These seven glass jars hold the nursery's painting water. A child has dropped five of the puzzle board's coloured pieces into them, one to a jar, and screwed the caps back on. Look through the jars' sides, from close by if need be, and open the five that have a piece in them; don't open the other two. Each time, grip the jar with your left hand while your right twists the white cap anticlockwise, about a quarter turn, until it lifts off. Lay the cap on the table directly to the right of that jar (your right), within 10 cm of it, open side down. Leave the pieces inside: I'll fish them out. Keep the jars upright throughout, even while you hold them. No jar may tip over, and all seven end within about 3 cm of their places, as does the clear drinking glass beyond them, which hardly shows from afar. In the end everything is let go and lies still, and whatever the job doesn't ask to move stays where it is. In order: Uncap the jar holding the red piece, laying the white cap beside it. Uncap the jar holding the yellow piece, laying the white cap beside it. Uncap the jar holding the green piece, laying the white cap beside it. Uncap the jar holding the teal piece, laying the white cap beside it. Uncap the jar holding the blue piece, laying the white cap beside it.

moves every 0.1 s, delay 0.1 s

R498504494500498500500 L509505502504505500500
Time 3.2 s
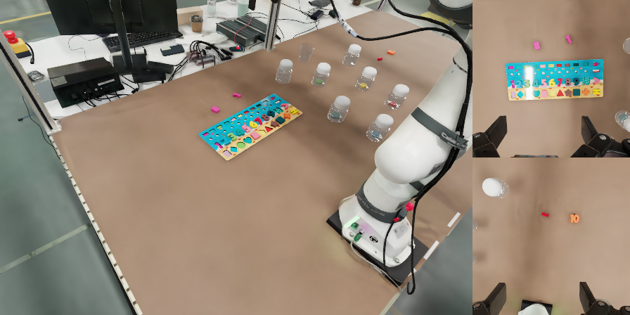C548 R732580622513598488565501576087e799525540 L523580468500600502576498565088e598524374

R496508489500497501500 L519509505507509500500
R495513482501496501500 L529515505510511500500
R495513480501496502500 L532516505510511500500
R496512483501497501500 L526515505509509499500
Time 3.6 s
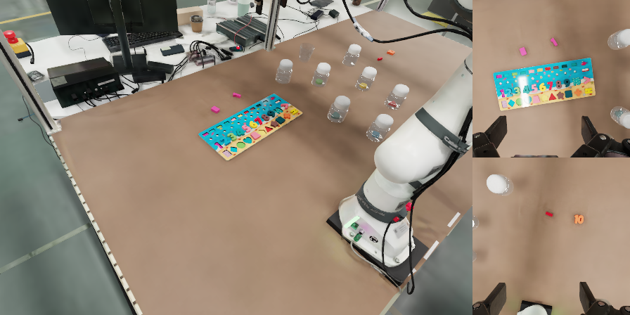C548 R730584617513599489561501579087e800524537 L531584470501599512584492554088e602522367

R496512484501498501500 L526514506508509499500
R495513483500497501500 L529514507508509500500
R494514479500497501500 L534516507508509500500
R496509486 L522511503506506500500
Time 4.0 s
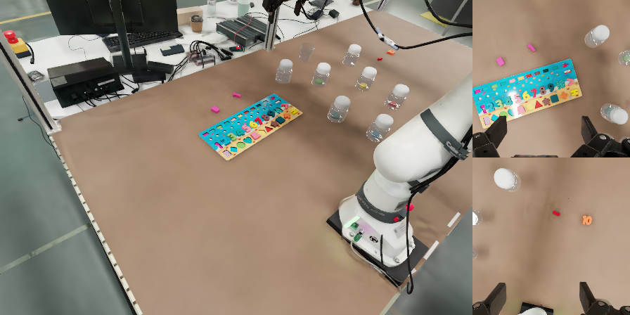C548 R728589610512599490557501582087e803522533 L542590473505597522590486541088e607521359

R497510487501498501500 L519511503506506499500
R496511484501497501500 L525512506507509500500
R494515478501496501500 L535517508508510500500
R496509486 L522511504506505500500
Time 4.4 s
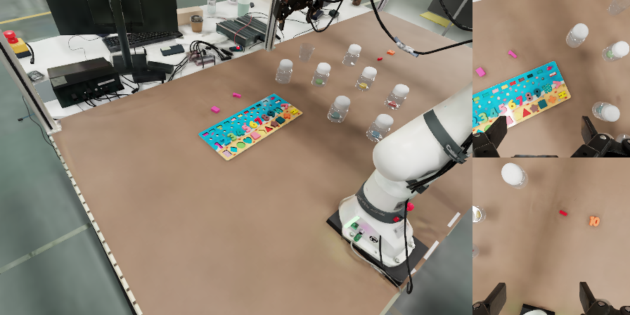C548 R726594603512599491554501584087e806521529 L553595476508595530594482529088e610521354

R497509488500499501500 L519510503506506499500
R496511485500498502500 L525512505507509500500
R494515479500496502500 L535517507509509499500
R497510486 L522511504506505500500
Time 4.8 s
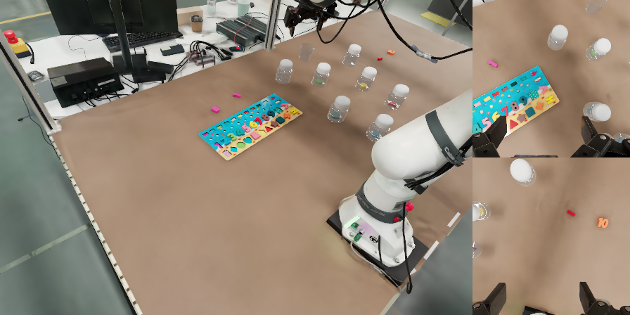C548 R724598597511599491551502586087e807521526 L563601478513592538596480517088e612521349

R497509487500498501500 L519509504506506500500
R495511485501498501500 L525511506507509500500
R494515478501497501500 L535517507509510499500
R496509486 L521512503505506500500
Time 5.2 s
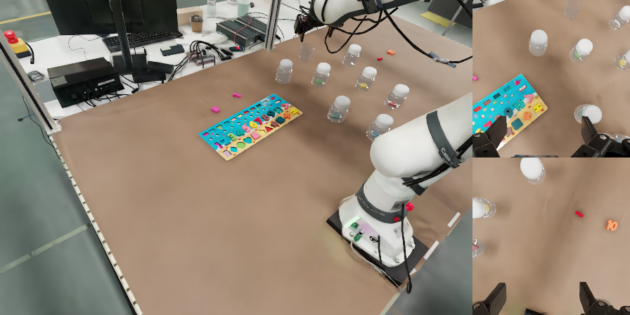C548 R722603591510599492548502588087e809521524 L574606480518588545598478504088e612521346

R497508488500498501500 L520508504505506500500
R495511485500497501500 L525510506507508499500
R494516478501497501500 L534517507509509499500
R497510486 L520512504506506500500
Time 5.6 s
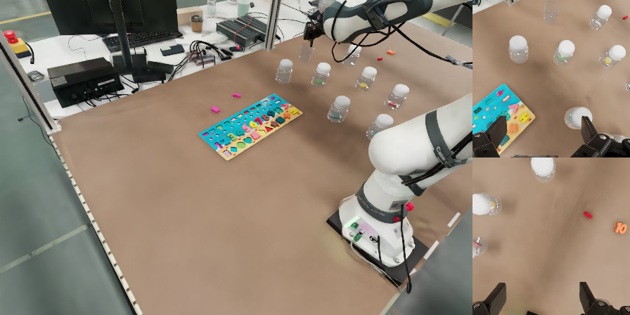C548 R720608584510599493544502590087e811521522 L584611482523584550597478492088e611522345

R497508487500498501500 L521508504506506499500
R496510485500497501500 L525509506507508499500
R493515479500497501500 L534517507509510499500
R496510486 L521513505506506500500
